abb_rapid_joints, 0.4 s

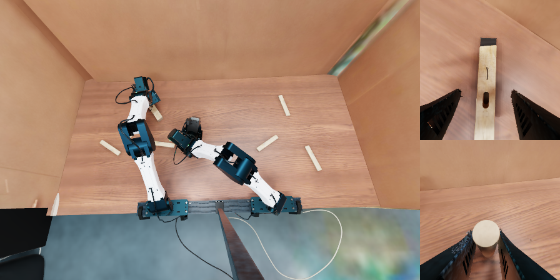R joints 56 138 92 -6 59 47, 423 105 70, 89 -23 -40, -26 -97 0, 29. L joints 10 144 117 -34 -11 -20, 583 385 48, 44 28 -85, 54 -84 1, 76. Camera 28 25 917, 33 1 -94, -3 -100 -2
T_ROB_R: MoveAbsJ [55.8,137.7,92.4,-5.8,59.4,47.4], vmax, fine, tool0;
T_ROB_R: g_MoveTo 28.8;
T_ROB_L: MoveAbsJ [10.1,143.8,117.2,-34.0,-10.8,-19.5], vmax, fine, tool0;
T_ROB_L: g_MoveTo 76.3;

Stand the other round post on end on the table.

T_ROB_R: MoveAbsJ [55.8,138.1,92.4,-5.8,59.4,47.4], vmax, fine, tool0;
T_ROB_R: g_MoveTo 0.0;
T_ROB_L: MoveAbsJ [10.3,145.6,114.9,-31.4,-10.5,-19.4], vmax, fine, tool0;
T_ROB_L: g_MoveTo 76.4;
